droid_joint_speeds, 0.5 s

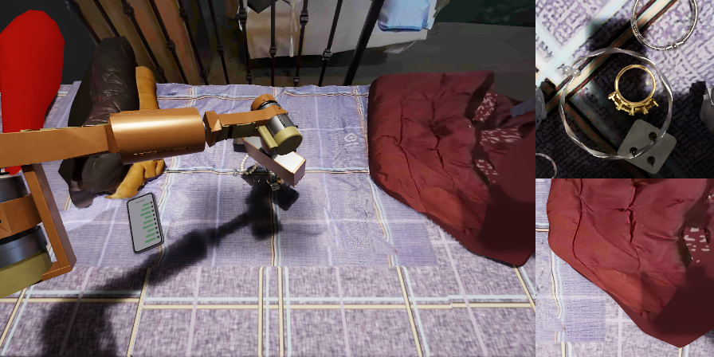R joints 158 -68 -64 -115 15 127 -4, 428 -460 327, 28 0 -96, 2 -100 1, 84. L joints -4 102 -22 -33 -42 62 -23, 457 -27 35, 6 -12 -99, -65 -76 5, 66. Camera 170 2 586, 45 0 -89, 0 -100 0

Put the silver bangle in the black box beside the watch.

[0.00, 0.00, 0.00, 0.00, 0.00, 0.00, 0.00, 0.00, -0.01, 0.01, 0.00, 0.04, -0.01, -0.02, 0.02, 0.21]
